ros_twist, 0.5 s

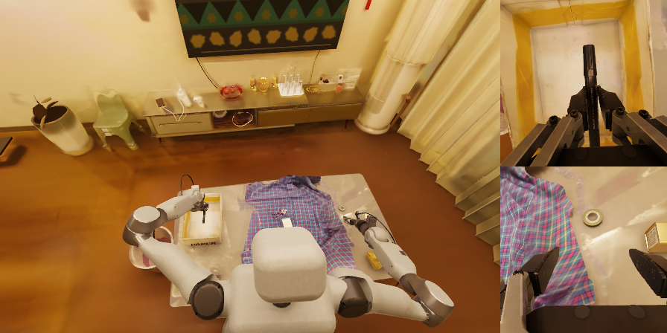R 481 -543 112, 67 -3 -74, -13 -99 -8, 83. L 557 366 162, 24 -1 -97, -1 -100 1, 13. Camera -117 70 1427, 62 0 -78, -4 -100 -3

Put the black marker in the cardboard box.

right_twist: {linear: {x: 0.000, y: -0.134, z: -0.027}, angular: {x: -0.06, y: 0.13, z: -0.08}}
right_gripper: {position: 0.083}
left_twist: {linear: {x: 0.002, y: 0.064, z: -0.128}, angular: {x: 0.00, y: 0.00, z: 0.00}}
left_gripper: {position: 0.000}
